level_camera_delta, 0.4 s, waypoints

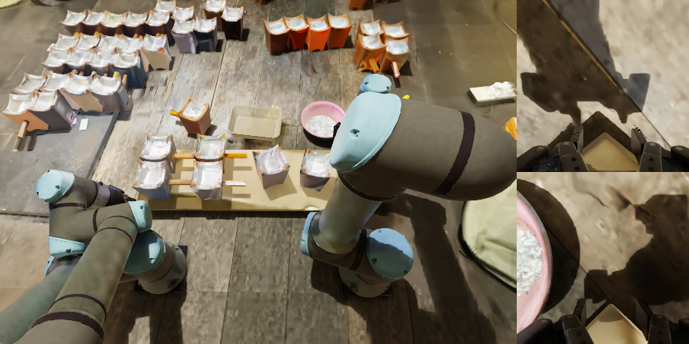R 297 895 582, -2 100 -2, 69 0 -72, 55. L -405 898 375, 23 95 23, -70 0 72, 55. Camera 937, -1 87 49, 100 1 0

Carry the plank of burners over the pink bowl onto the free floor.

R500503500500500500499 L500504499500500500501
